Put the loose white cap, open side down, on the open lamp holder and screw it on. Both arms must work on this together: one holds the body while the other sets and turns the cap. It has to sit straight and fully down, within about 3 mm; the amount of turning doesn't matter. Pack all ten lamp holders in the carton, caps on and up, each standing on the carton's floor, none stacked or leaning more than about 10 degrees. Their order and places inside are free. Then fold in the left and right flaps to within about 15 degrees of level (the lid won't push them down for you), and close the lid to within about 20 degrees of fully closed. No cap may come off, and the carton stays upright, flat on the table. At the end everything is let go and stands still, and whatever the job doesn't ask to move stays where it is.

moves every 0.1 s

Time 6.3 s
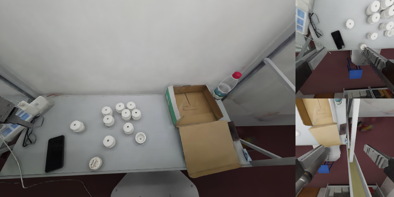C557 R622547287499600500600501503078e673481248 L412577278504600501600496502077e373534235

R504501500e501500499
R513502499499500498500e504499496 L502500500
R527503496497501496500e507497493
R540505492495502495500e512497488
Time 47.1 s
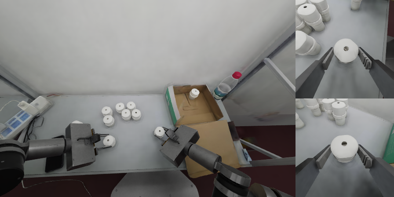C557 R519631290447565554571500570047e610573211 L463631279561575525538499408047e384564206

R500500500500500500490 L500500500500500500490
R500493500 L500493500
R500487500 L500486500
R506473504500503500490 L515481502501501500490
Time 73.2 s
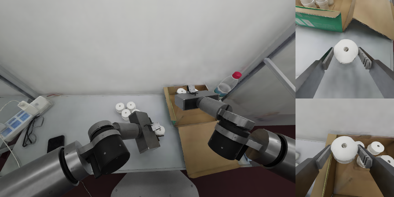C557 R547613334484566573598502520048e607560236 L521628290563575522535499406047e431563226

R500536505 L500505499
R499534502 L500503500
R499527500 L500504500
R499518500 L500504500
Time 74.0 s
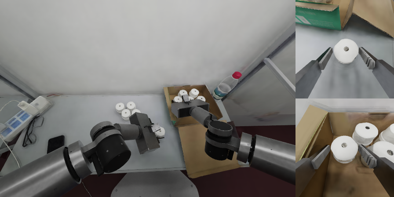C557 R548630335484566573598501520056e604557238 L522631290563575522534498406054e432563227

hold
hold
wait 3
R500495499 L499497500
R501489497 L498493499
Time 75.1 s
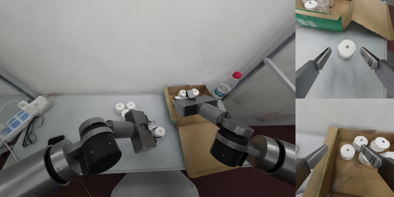C557 R546613329478565573596501528066e612563234 L517623290563575522535498406060e426564227

R482483466500486500500 L474494519500497501500
R474498458500486501500 L471500524500497500500
R472506457500486501500e501516471 L470501526500496500500
R473510458500486500500e496516468 L471501526500496500500
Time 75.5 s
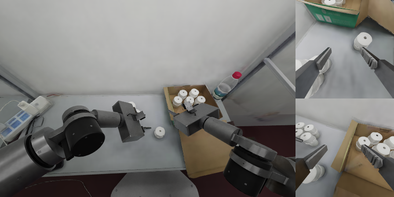C557 R536613310463565566587501549067e618569226 L504622300562575525539498408060e419561230

R473517457500487500500 L472501525500496500500
R474520458501486501500 L473501524500496500500
R477519463500487501500 L477501520500497500500
R481518468500489500500e494508475 L482501516500497500500
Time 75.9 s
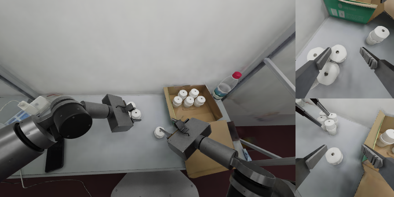C557 R525620293449564558576501565067e619572218 L493623309560575528544498410060e415559233

R487512478500493500500e490507474 L488500511
R492507486499497501500 L493500506
R496503494 L497500503
hold
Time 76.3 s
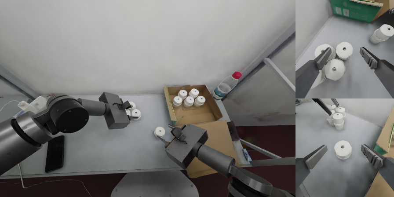C557 R523623288446564555573502569067e617574212 L490623311560575529545498411060e414558234

hold
hold
L498500501500496500500
L496500502500492500500
L492501503500483500500
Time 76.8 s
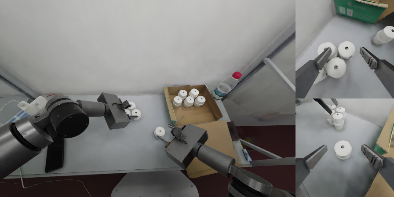C557 R523623288447564555573501569067e617574212 L488623313556575535555498417059e415560231

L488501506500476500500
L486502506501472501500
L484501506501469501500
L485501505500469501500
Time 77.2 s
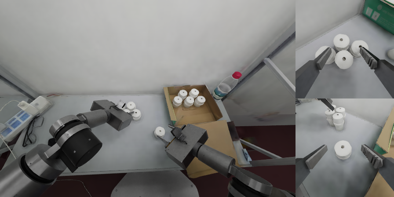C557 R523623288447564555573501569067e617574212 L481623316534575557586499449059e426569217

L485500506500468500500e532504481
L485500506501468500500e528499491
L483500507501469502500
L486499506500472501500
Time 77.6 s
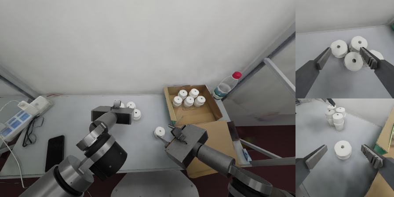C557 R523623288447564555573501569067e617574212 L474623318503575567600499497059e440568213

L488498506500474501500e511487521
L491498505501482501500e501490523
L493498504501491501500
L497500501500496500500
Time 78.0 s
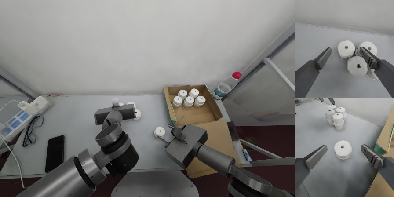C557 R523623288447564555573501569067e617574212 L470623319486575565598499521059e443565219

L500499501e498498505
Le497499504
hold
hold
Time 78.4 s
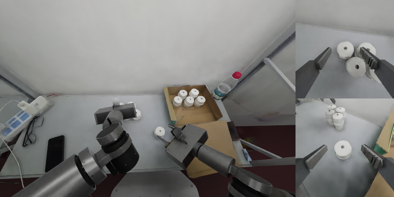C557 R523623288447564555573501569067e617574212 L471622319486574565598499521059e443564220

hold
R498503501 L499504502
R495506503500499500500 L499508504
R493512504 L499513505
R493518505e484499494 L499518506e491492520
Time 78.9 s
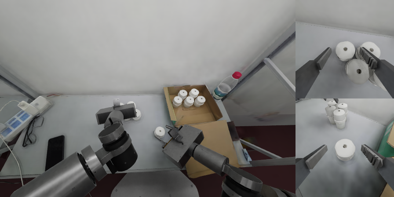C557 R521627289446564554571501570067e615574212 L471626322487574566597497522059e442563222

R495515503e486500493 L499515505e490491521
R500500500 L500500500500500500500
R500500500 L500500500500500500500
R498504500 L501508499
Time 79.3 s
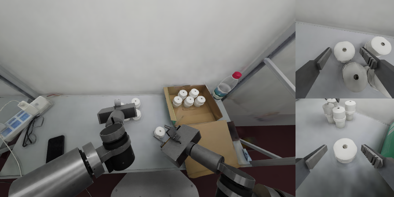C557 R520630290446564554571501570067e612573211 L471628322487574566598498522059e439562226

L499503500
hold
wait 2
L501494498
L501488497
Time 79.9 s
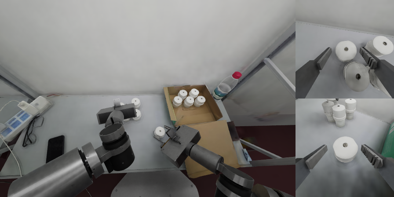C557 R520630289446564554571501570067e612573211 L471627322487574566597498522059e438562226

L504484498500504500500
L508482497500508500500e483502505
L515490503500518500500e473500511
L521499509500528501500
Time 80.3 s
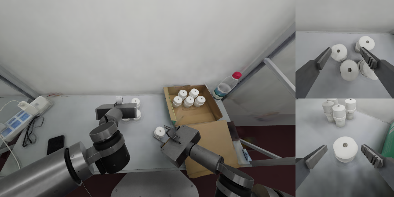C557 R520630289446564554571501570067e612573211 L475622322497574567600498506059e432563226

L523501510500529500500
L524501511500529500500
L521501511500527500500
L519501509500524500500
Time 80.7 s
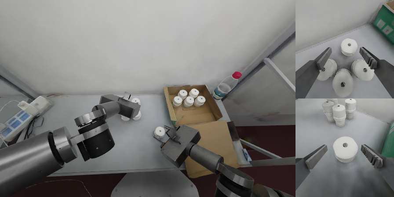C557 R520630289446564554571501570067e612573211 L487622327530575560590499457059e422558235

L513500506500515500500e502492508
L507499504500508500500e507499500
L505500501500504499500
hold
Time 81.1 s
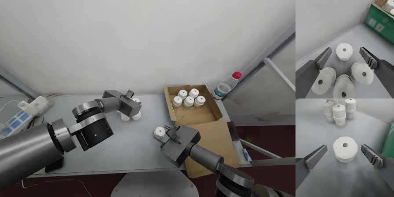C557 R520630289446564554571501570067e612573211 L490622328537574556584499446059e423556237

hold
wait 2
L499505501
R500501500 L499509502499500500500
R500502501 L501514503
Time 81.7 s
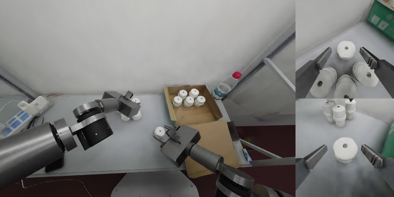C557 R520630290446564554571501570067e612573211 L489626329536575556584499446059e424555238

R499503502 L502517504
R499503502 L503514503
L503509502
R500500500500500500470 L501504501500500500477
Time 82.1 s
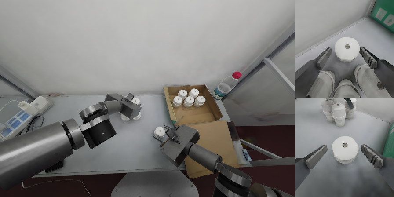C557 R519631290446564554571501570057e611573211 L490631330536575555584499446052e428554238

R500500500500500500470 L500501501500500500477
R500500500500500500490 L500500500500500500490
R500500500500500500490 L501499500500500500490
R500500500500500500490 L500500500500500500490
R500494500 L500494500
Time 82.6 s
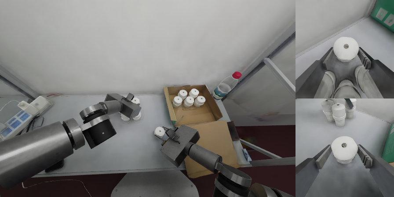C557 R519630290446564554572501570048e611573211 L490631330536575555584499446046e428554239

R501488500 L500487500
R503474502500503500490 L499474500
R506462503500506500490 L500463500e488503498
R515454508500512500490 L506465491501504500490e490505496
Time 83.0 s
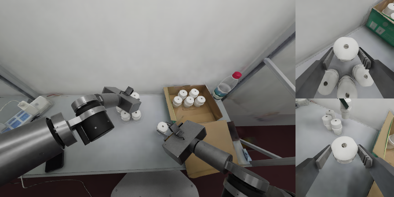C557 R522617293451564559577501564048e612573211 L491618330537574556584499445046e423554238

R524449513500518500490 L513469481500507500490
R539468522500519500490 L522485468500513500490
R552489529500519500490 L530497459500517500490
R557499531500519499490 L530505456499518500490e503511487
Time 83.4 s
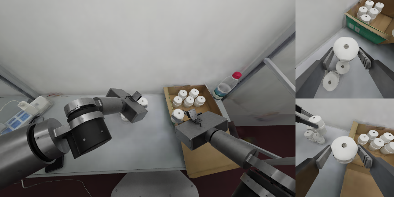C557 R537605302466564569590502543048e609573208 L500612318546575548573499431046e420556237

R556501532500518499490 L530508456499518500490e508513485
R556502532500518500490e518498519 L530517457499517500490
R555502531500518500490e521497524 L529524460500518500490
R549501528501514498490 L525524464499516500490
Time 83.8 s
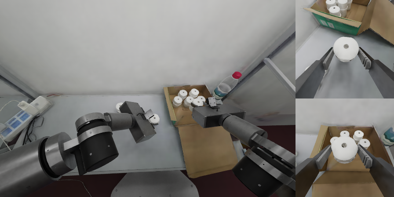C557 R563607318489564576599501513048e615572215 L515620298558575531547500412046e423560232

R539501523501512500490 L522521468499514500490e516507489
R526501514500508500490 L516515478499510499490e517509485
R515500508500505500490e513496515 L511509485499505499490
R507500504e512497512 L504503494
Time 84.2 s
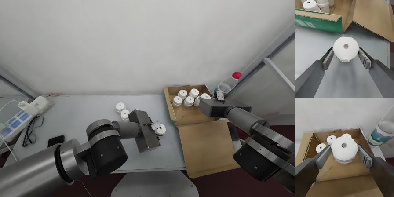C557 R574607324498564577600502501048e618571220 L521626290562575523535499406046e428562229

R503499502
hold
hold
R499506500500499499490 L501501500
R497511500499498499490 L501502500
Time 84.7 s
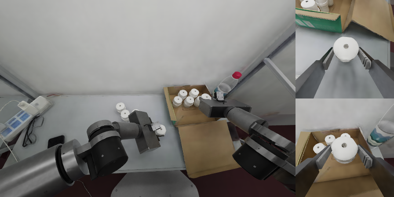C557 R574608324498564577600501502048e619571221 L521626290562575523535499406046e428562229

R498522500 L500505501
R499532499e508500503 L500507501
R500534500e508499505 L501506500e508503493
R501534500 L501505500e508504492
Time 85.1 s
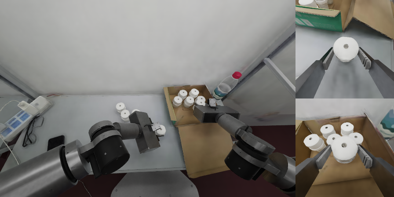C557 R573622324497565576600501502048e620571221 L521629290562575523535499406046e430562228

R500525500 L501505499
R500516500 L500505500
R500512500 L501503500
R500509500e503498506 L501502500
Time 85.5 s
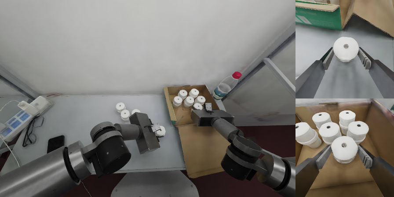C557 R573629324497565576600501503048e620571222 L522631290562575523535499406046e431563227

R500504500500500500514e504498506 L500501500500500500514
R500501501501500499509 L500500500500500500513
L500500500500500500505
hold
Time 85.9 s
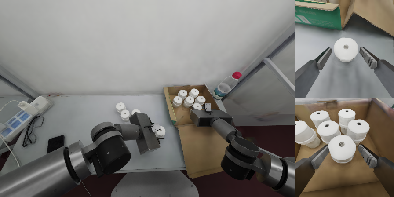C557 R574630324498564577600500502056e621570223 L522631290562575523535499406059e431563227

hold
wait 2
R500493498 L499497500
R500486496 L498494499
R497474492499498500500 L495486498
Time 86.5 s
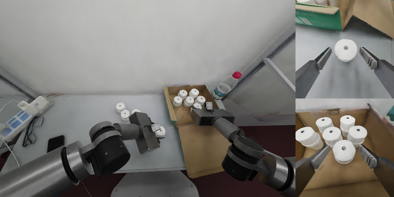C557 R573625323497564577600500503056e621570222 L521628290562575523535499406059e430563227

R494464488499497500500 L492481498
R476466486500491501511 L485483505499501501500
R460473484499483501511 L478487512499501503500
R451486484499482500500 L473494520499501505500e492490514
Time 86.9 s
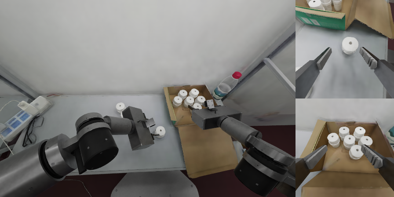C557 R560612316484565574598500521067e623571221 L514622293560577521534499406059e424561230

R446497484499483500500e482501497 L471500525498501506500
R445501482500482500500e480502493 L471501527498501506500
R446503479499482501500 L471501527499502506500
R454511471499482501500 L472501526498501506500
